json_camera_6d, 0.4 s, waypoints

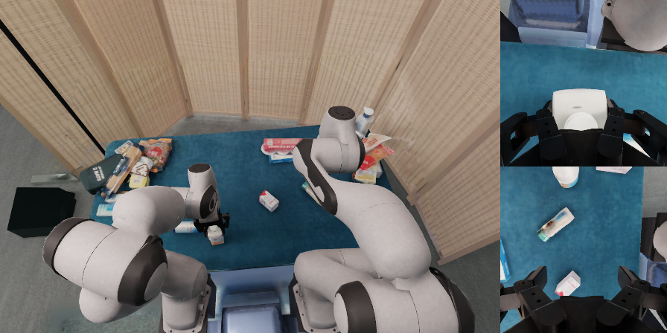R 247 41 1024, 2 56 83, 2 83 -56, 85. L -138 260 1119, 8 78 62, -98 16 -8, 49. Camera 1192, -1 -53 -84
{"right": {"position": [0.247, 0.041, 1.024], "rotation": [1.000, -0.030, -0.003, 0.023, 0.827, -0.562], "gripper": 0.085}, "left": {"position": [-0.138, 0.260, 1.119], "rotation": [0.157, 0.602, -0.783, -0.985, 0.156, -0.077], "gripper": 0.049}}

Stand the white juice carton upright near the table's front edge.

{"right": {"position": [0.247, 0.041, 1.024], "rotation": [1.000, -0.030, -0.003, 0.023, 0.827, -0.562], "gripper": 0.085}, "left": {"position": [-0.135, 0.267, 1.131], "rotation": [0.151, 0.601, -0.785, -0.986, 0.150, -0.075], "gripper": 0.009}}
